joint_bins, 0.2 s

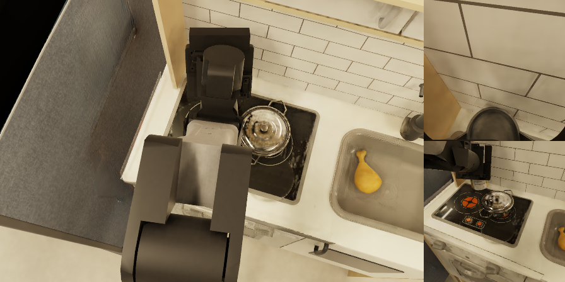R joints 9 121 58 32 -7 -4, 495 97 111, 82 25 -52, 29 -96 -1, 60. Camera 149 -3 819, 29 10 -95, 30 -96 -1

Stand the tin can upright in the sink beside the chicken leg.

128 121 127 122 126 127 150
